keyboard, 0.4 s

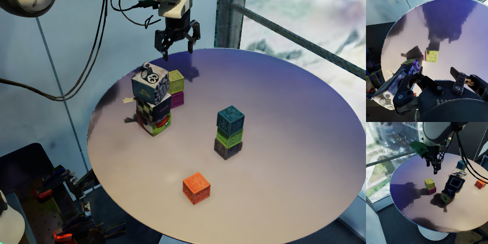R -18 615 951, -1 100 -1, 86 1 50, 87. Camera 807, 0 69 72, 100 0 0

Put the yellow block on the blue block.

> a14 f20 w6
